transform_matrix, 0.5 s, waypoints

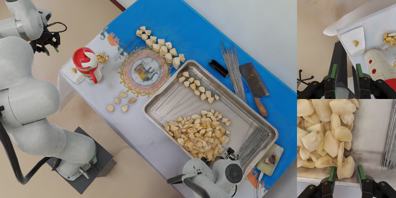R 332 -227 38, 3 9 -99, 3 -100 -9, 47. L 268 690 197, -8 -16 -98, 89 -46 0, 41. Camera 133 -17 1363, 20 17 -97, 64 -77 0
right matrix: 0.999 0.028 0.034 0.332 0.025 -0.995 0.094 -0.227 0.036 -0.093 -0.995 0.038; gripper: 0.047
left matrix: 0.456 0.886 -0.082 0.268 0.872 -0.463 -0.157 0.690 -0.177 0.000 -0.984 0.197; gripper: 0.041

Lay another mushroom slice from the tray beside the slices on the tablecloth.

right matrix: 0.999 0.033 0.024 0.333 0.030 -0.994 0.104 -0.223 0.027 -0.104 -0.994 0.036
